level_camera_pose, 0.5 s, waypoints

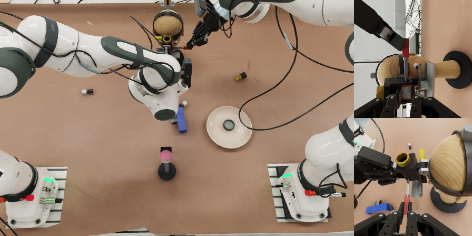R 64 832 705, -60 77 -21, 0 26 97, 11. L -28 843 693, 2 26 97, 1 97 -26, 22. Camera 1072, 1 91 42, 100 -1 0
R516708426440577479500526597011 L493711423502526597501597474022

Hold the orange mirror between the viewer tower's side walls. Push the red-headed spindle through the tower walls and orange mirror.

R513708426440577479499526597000 L493711423501526597501597474000
